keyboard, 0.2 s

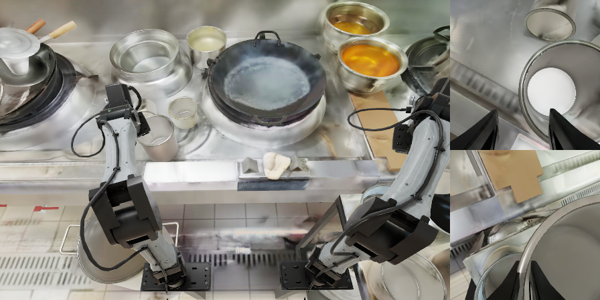R 481 570 377, 41 88 25, 88 -30 -37, 10. L -320 655 516, -26 83 49, 87 -1 50, 44. Camera 859, -2 83 56, 100 3 0

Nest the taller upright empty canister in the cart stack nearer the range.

R> d5 r1 s21 e1 x10
